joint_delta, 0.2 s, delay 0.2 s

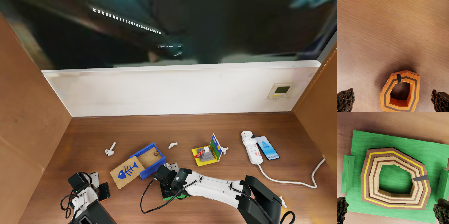R joints 59 106 72 -42 13 42, 229 64 69, 31 8 -95, 28 -96 1, 82. L joints 45 81 36 -24 7 22, 207 435 39, 33 16 -93, 39 -92 -2, 72. Camera -49 68 882, 69 2 -72, 0 -100 -3

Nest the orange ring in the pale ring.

R500500500500499500501 L499522477521503507501
